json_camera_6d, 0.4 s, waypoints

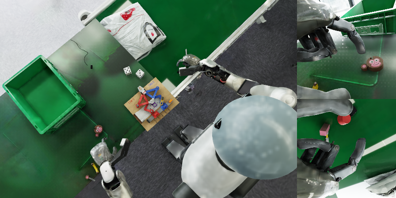R 205 -195 1264, -48 36 80, -53 -85 7, 37, tips 93 96 105, 39 149 136, 15 103 70, -4 109 76, -20 105 68. L -206 247 1062, 2 -7 100, 66 75 4, 55, tips 98 -97 97, 41 -161 135, 15 -102 70, -3 -112 70, -17 -107 70. Camera 1236, -1 -18 -98
{"right": {"position": [0.205, -0.195, 1.264], "rotation": [-0.700, 0.389, -0.598, -0.528, -0.847, 0.067], "gripper": 0.037, "thumb": [0.093, 0.096, 0.105], "index": [0.039, 0.149, 0.136], "middle": [0.015, 0.103, 0.070], "ring": [-0.004, 0.109, 0.076], "little": [-0.020, 0.105, 0.068]}, "left": {"position": [-0.206, 0.247, 1.062], "rotation": [0.750, -0.659, -0.058, 0.662, 0.749, 0.038], "gripper": 0.055, "thumb": [0.098, -0.097, 0.097], "index": [0.041, -0.161, 0.135], "middle": [0.015, -0.102, 0.070], "ring": [-0.003, -0.112, 0.070], "little": [-0.017, -0.107, 0.070]}}

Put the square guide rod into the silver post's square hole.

{"right": {"position": [0.243, -0.219, 1.286], "rotation": [-0.776, 0.301, -0.555, -0.394, -0.918, 0.053], "gripper": 0.049, "thumb": [0.094, 0.094, 0.105], "index": [0.039, 0.152, 0.136], "middle": [0.015, 0.103, 0.070], "ring": [-0.004, 0.109, 0.076], "little": [-0.020, 0.105, 0.068]}, "left": {"position": [-0.206, 0.246, 1.062], "rotation": [0.750, -0.659, -0.058, 0.661, 0.749, 0.039], "gripper": 0.060, "thumb": [0.098, -0.097, 0.097], "index": [0.041, -0.160, 0.135], "middle": [0.015, -0.101, 0.070], "ring": [-0.003, -0.112, 0.070], "little": [-0.017, -0.107, 0.070]}}
